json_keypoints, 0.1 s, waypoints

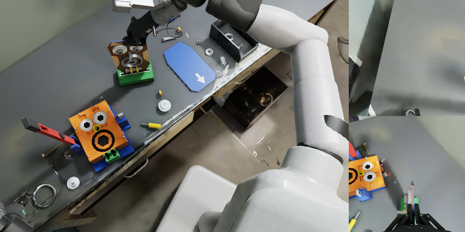R 555 -323 251, 56 43 -71, 64 -76 5, 4. L 643 242 33, 49 -10 -87, -19 -98 0, 16. Camera 193 22 965, 16 -28 -95, -87 -49 0
{"right": {"points": [487.1, -374.1, 336.2, 547.0, -313.5, 250.9, 562.5, -331.8, 252.1]}, "left": {"points": [584.1, 253.4, 136.7, 639.2, 223.8, 32.7, 646.3, 259.5, 32.7]}}

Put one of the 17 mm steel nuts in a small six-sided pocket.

{"right": {"points": [487.1, -374.3, 335.7, 548.4, -315.4, 250.4, 561.3, -330.6, 251.4]}, "left": {"points": [578.6, 246.9, 164.7, 636.6, 225.4, 61.4, 640.4, 245.0, 61.3]}}
